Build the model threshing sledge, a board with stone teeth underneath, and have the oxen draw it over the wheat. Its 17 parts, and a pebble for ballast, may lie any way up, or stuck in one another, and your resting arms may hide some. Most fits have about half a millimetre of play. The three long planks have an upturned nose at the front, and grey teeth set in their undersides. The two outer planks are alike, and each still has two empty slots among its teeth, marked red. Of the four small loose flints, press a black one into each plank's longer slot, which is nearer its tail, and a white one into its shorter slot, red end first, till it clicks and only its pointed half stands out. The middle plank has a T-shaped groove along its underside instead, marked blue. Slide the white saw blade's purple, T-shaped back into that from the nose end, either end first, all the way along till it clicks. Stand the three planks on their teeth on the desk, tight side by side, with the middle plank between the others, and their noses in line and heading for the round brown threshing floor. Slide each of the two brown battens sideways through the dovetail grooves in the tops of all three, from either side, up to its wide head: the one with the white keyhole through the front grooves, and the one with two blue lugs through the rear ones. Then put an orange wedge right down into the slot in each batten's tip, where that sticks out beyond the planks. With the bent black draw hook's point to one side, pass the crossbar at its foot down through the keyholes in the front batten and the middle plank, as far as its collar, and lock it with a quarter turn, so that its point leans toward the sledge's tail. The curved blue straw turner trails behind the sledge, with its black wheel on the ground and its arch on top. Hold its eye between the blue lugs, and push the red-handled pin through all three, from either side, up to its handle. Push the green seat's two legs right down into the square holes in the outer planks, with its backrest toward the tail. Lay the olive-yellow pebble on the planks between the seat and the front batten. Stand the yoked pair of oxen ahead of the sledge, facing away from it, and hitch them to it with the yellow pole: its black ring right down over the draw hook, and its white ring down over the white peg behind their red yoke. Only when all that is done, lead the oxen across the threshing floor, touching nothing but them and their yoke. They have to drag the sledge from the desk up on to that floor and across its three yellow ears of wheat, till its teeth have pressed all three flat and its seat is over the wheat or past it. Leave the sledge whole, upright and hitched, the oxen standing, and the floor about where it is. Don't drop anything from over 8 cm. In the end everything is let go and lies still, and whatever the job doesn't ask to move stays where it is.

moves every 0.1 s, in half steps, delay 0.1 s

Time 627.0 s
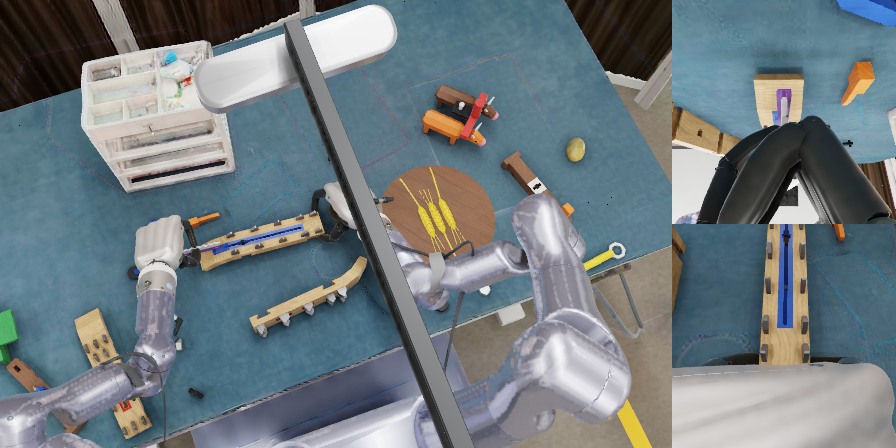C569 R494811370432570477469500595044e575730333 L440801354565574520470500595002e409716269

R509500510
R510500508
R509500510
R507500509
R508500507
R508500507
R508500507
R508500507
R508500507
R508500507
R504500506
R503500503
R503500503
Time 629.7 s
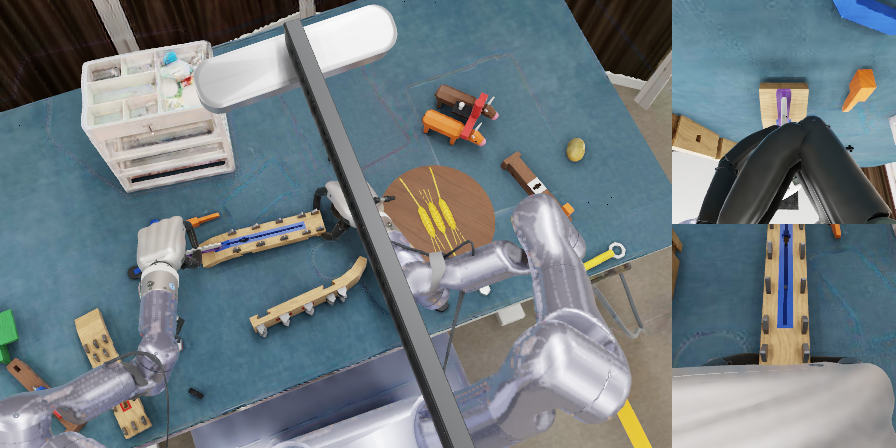C569 R495811371432570478470500595044e575730333 L441803355564574520470500595002e410717270

L507502503
L507502503
L506502502501500498500
L506500502
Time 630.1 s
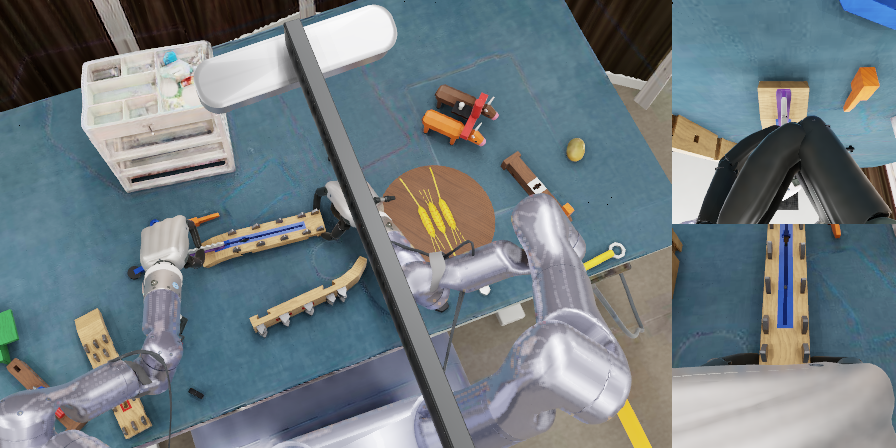C569 R495811371432570478470500595044e575730333 L442803355564574520470500595002e411718270

L507500503501500498500
L507500503
L509500504501500496500
L511500504
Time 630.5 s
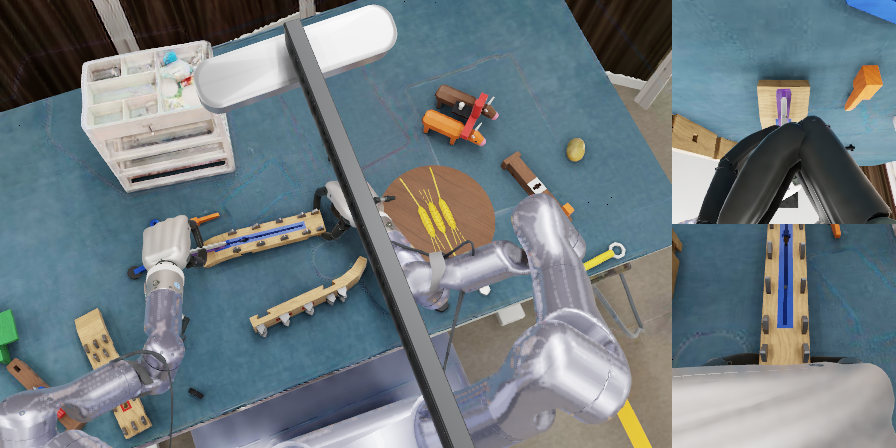C569 R495811371432570479470500595044e575730333 L443803355565573520470500595002e411718271

L512500503500500496500
L514502503
L512502503
R497500497 L511500500
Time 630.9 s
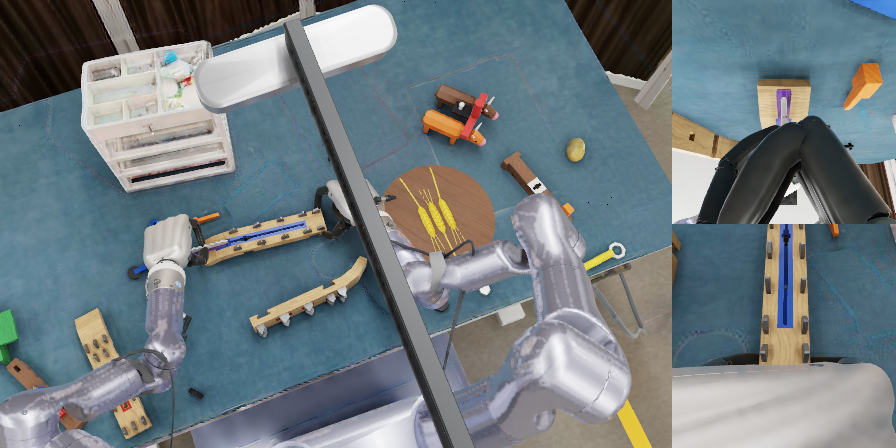C569 R496811371432570479470500596044e575730333 L443804356565573521470500595002e412719271

R497500497 L511500500
L511500500
L510500497
L510500497
L509500499
L511500500
L509500499
L509500499
L509500499
L509500499
L509500499
L514502501
L520502504
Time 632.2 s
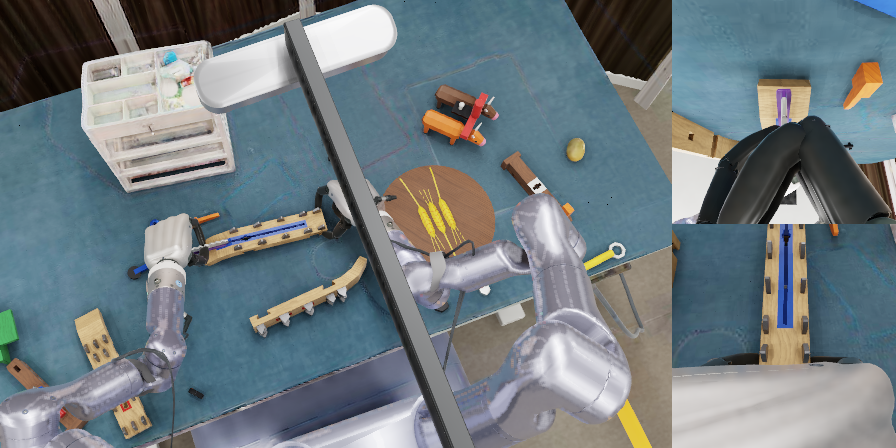C569 R496811372432571479470500596044e575730333 L444804356565573521469500595002e412719271

L521502502
R497500497 L523502503
R495500496 L527502502
R495500496 L527504502
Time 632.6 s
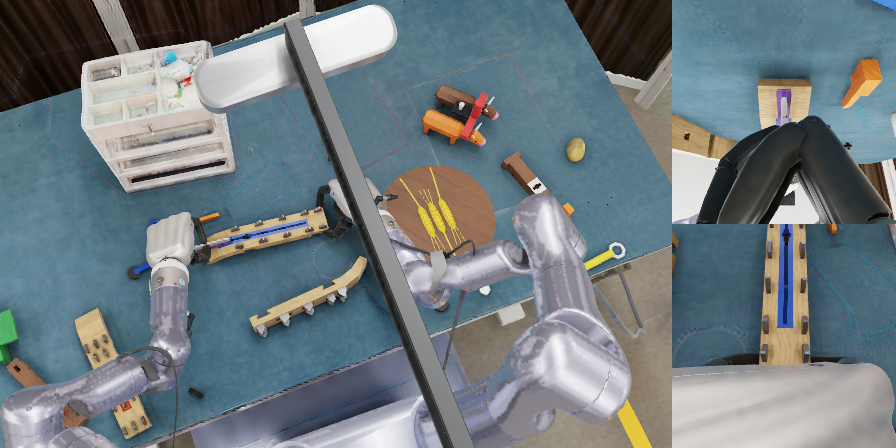C569 R496811372432571480471500596044e575730333 L444804357565573522468500595002e413719272

R494500493 L526504500
R492500493 L522502498
R492498493 L522502498
R492498493 L522502498
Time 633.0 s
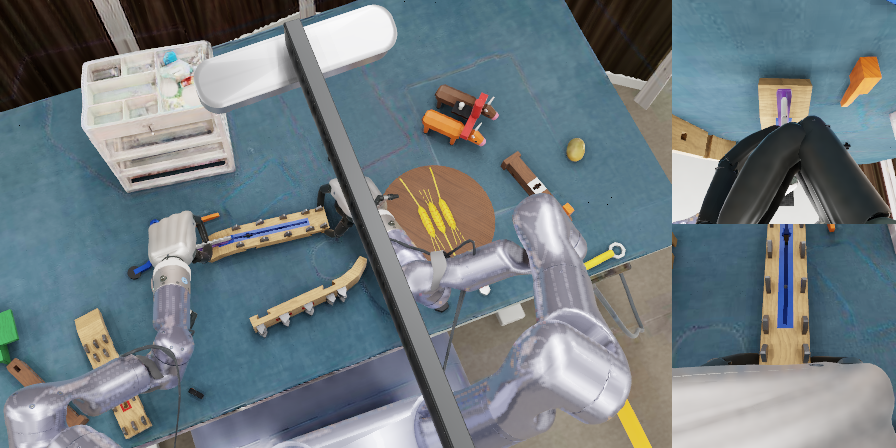C569 R497811372432571480471500596044e576730333 L445804358564573522468500595002e413720273

R492500493 L520502497
R492500493 L521504496
R492500493 L521504496
R492500493 L520502497
R492500493 L520502497
R492500493 L521504496
R492500493 L520502497
R492500493 L520502497
R492500493 L520502497
R492500493 L526504500
R492500493 L532504500
R490498492 L532504500
R490498492 L536504502500504496500
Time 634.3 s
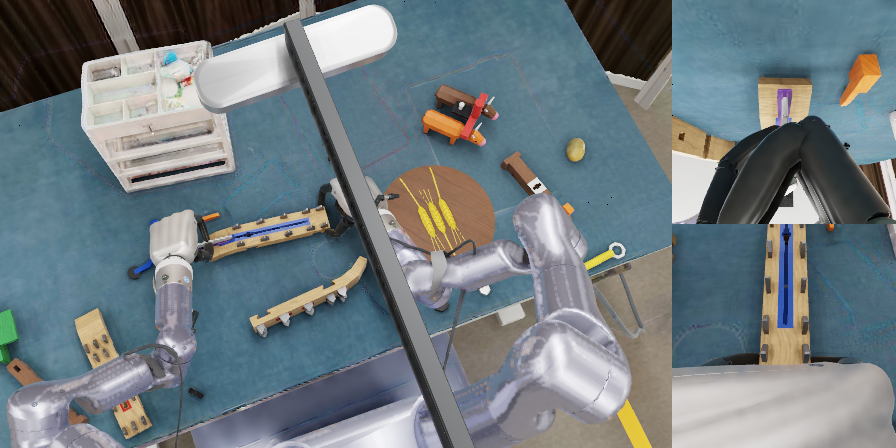C569 R497811373432571480472500596044e576729333 L445804358564574523468499595002e414720273

R489500489 L540506501500504496500
R487500488 L541506499498506495500
R486500488 L538504498498506495500
R486500486 L536504495499506493500
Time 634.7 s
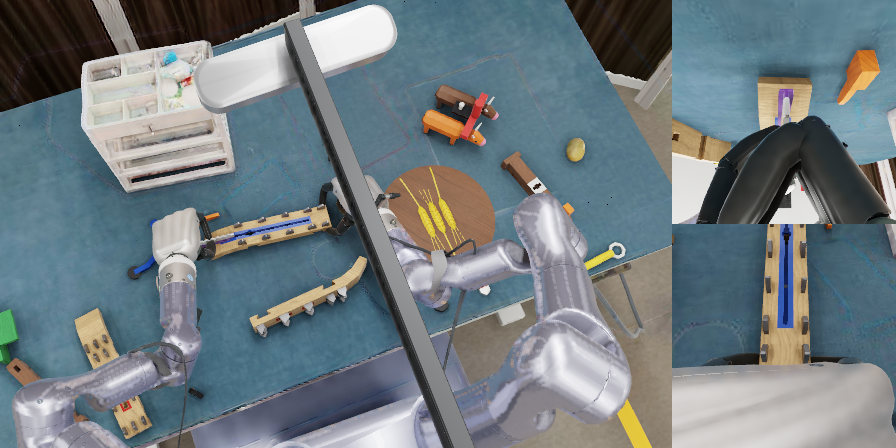C569 R498811373433571481472499596044e576729333 L446804359563574523467498594002e415721274

R486500486 L535506494499506493500
R486500486 L533506494498506495500
R486500486 L533504494498506495500
R486500488 L533504494498506495500
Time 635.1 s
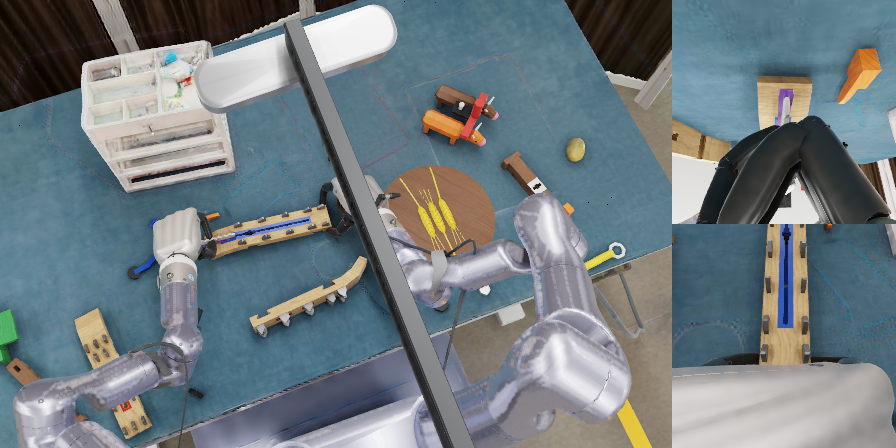C569 R498811373433571481472499596044e576729333 L447804359563574523467498594002e415721274

R486498488 L533504494498506495500
R486500486 L533504494498506495500
R486500486 L533504494498506495500
R486500486 L533504494498506495500
R486500486 L531504493498506495500
R486500488 L531504493499506493500
R486500488 L531504493498506495500
R486500486 L530504495498506495500
R486500486 L530504495498506495500
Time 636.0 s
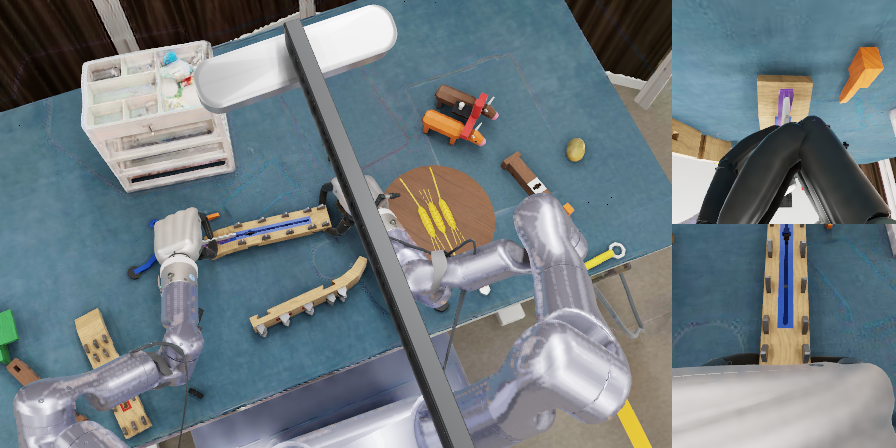C569 R498811373433571481472499596044e576729333 L447804359564574523467499594002e415721274

R486500486 L530504495498506495500
R486500486 L530504495498506495500
R486500486 L528504494498506495500
R486500486 L528504494498506495500
R486500486 L528504494498506495500
R486500486 L528504494498506495500
R489500489 L521504496500504496500
R494500493499498502490 L514502497499502497500
R495500496 L509502499
R498500499500500500490 L503500499498500499500
hold
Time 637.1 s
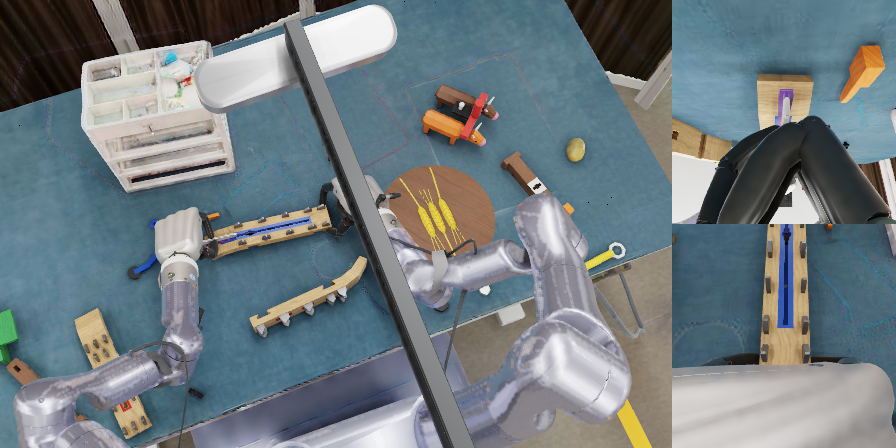C569 R498811373432571481472499596044e576729333 L447804359564573523467499594002e415721275

L504500500
L503500499500502500514
L503498499500502500513
L501496498500500500515
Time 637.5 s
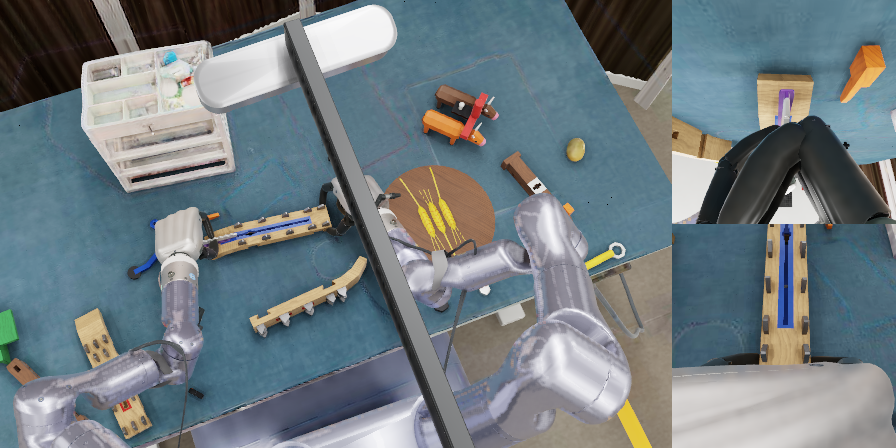C569 R497811372433571480471499596044e576729333 L449804359565573522469500595007e415720275

R505500504 L489496500501498503512
R507500505 L487496501501498503507
R505500504 L487498501
R505500504 L481492499
